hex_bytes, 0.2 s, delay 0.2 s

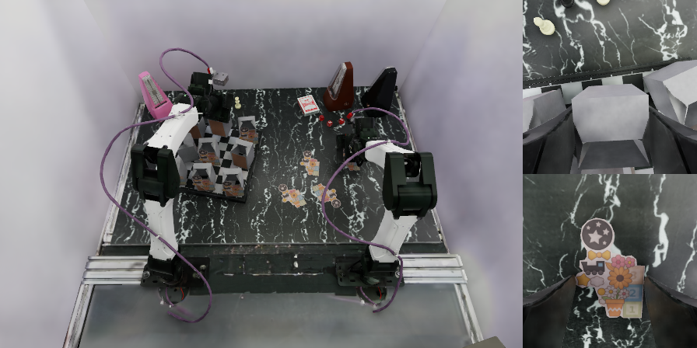R 299 938 582, -2 83 56, 100 0 4, 72. L -178 817 700, 23 73 65, 95 -1 -33, 62. Camera 956, -3 88 48, 100 3 0

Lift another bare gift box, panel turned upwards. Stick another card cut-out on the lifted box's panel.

8078078028008008003B088383F70C7D47EF7AA56F
